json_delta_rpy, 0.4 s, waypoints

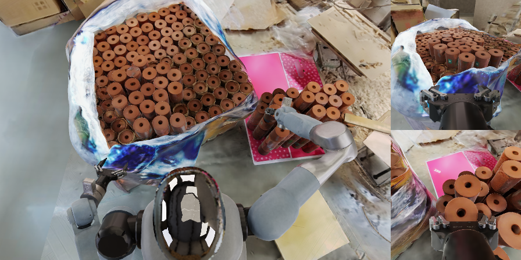R 580 -514 389, 47 -16 -87, -32 -95 0, 79. L 301 335 570, 79 -22 -58, -25 -97 2, 104. Camera 13 -11 1653, 36 -2 -93, -6 -100 0

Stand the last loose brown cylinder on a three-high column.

{"right": {"position": {"x": -2.1, "y": -1.5, "z": -7.4}, "rotation": {"roll": -0.1, "pitch": 0.1, "yaw": -0.1}, "grip": 0.37}}
